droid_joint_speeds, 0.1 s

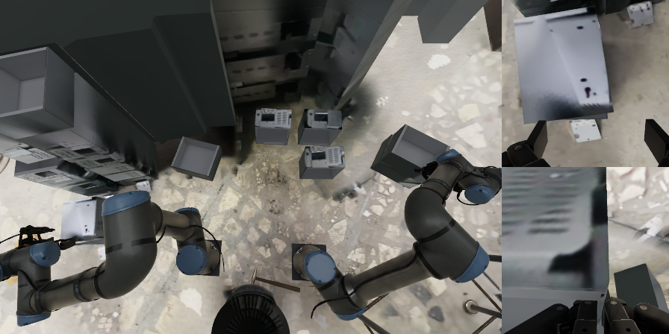R joints -142 -136 -71 -80 126 64, 446 -777 220, 32 54 -77, -85 52 1, 4. L joints 18 -94 -106 -69 70 103, 60 794 365, 32 10 -94, 8 -99 -8, 87. Camera 76 -26 1376, 30 5 -95, 4 -100 -4

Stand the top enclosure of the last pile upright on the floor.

[0.12, 0.25, -0.12, 0.23, -0.15, -0.33, 1.00, 0.00, 0.00, 0.00, 0.00, 0.00, 0.00, 0.00]
